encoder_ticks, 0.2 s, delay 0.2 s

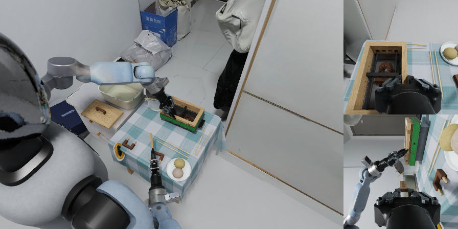R joints -66 35 -31 107 123 17 -37, 341 -57 117, 77 64 0, 0 0 -100, 20. L joints -15 -66 62 -60 -40 23 51, 588 -35 94, 3 -57 -82, -100 -6 0, 16. Camera -26 -387 1001, 53 33 -78, 52 -86 0
1298,2441,1695,3267,3450,2242,1630,20,1873,1293,2755,1360,1596,2308,2626,16

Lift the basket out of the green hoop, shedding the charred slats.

1298,2441,1695,3267,3450,2241,1630,0,1843,1311,2746,1327,1587,2337,2640,0
